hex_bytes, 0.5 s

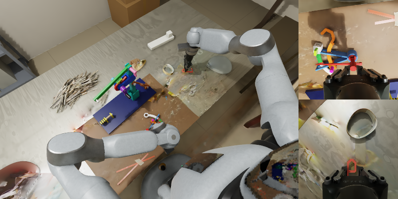R 259 918 683, 1 100 0, -6 0 100, 25. L -9 888 229, -25 91 32, -81 -1 -58, 17. Camera 960, 0 90 44, 100 0 0

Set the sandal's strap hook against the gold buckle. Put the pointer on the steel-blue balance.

800800800800800800FFF8197FA8527F98407AFFFF
